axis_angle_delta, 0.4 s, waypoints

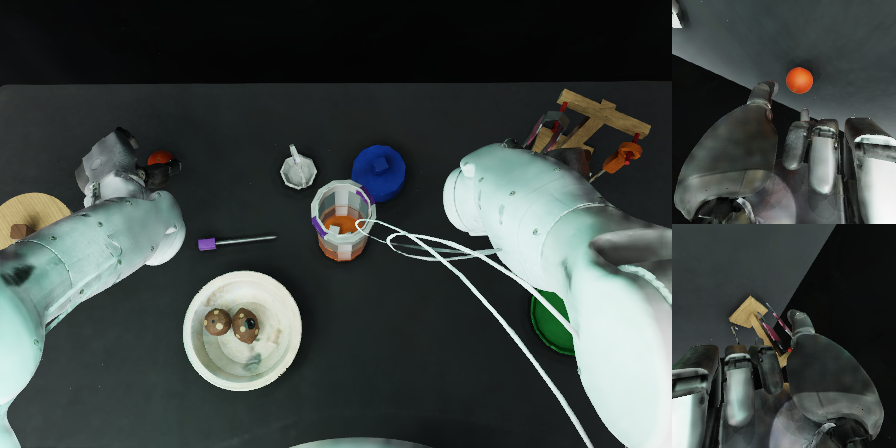R 526 -268 149, 42 2 -91, 28 95 15, 60, tips -60 -56 201, -57 -128 201, -26 -72 102, -8 -80 92, 10 -87 83. L 581 292 56, 32 -18 -93, 48 88 0, 57, tips -51 64 196, -50 131 196, -23 77 100, -6 82 91, 13 89 80. Camera 243 18 951, 24 -1 -97, -3 -100 0

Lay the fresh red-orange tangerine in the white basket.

right position: 0.0 0.0 0.0; rotation: -0.52 0.07 0.85 0.1; gripper: 6.2; thumb: 0.0 -0.1 0.0; ring: 0.0 0.0 0.0
left position: 0.0 -0.2 -3.4; rotation: -0.41 -0.54 -0.73 0.1; gripper: 6.0; thumb: 0.0 0.0 0.0; index: 0.0 0.0 0.0; middle: 0.0 0.0 0.0; ring: 0.0 0.0 0.0
